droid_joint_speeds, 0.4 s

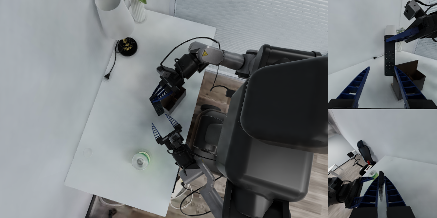R joints 2 -24 -2 -127 100 -60 65, 364 -59 281, 51 82 -26, 70 -57 -43, 14. L joints 18 34 -37 -121 -156 7 -74, 314 22 216, 77 -64 -3, -64 -77 0, 72. Camera 273 94 1027, 5 -16 -99, -96 -28 0

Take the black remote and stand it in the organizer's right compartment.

[0.88, -0.15, -0.63, -0.35, -0.70, -0.14, -1.13, 1.00, 0.14, 0.15, 0.00, -0.06, 0.00, 0.14, -0.01, 0.29]
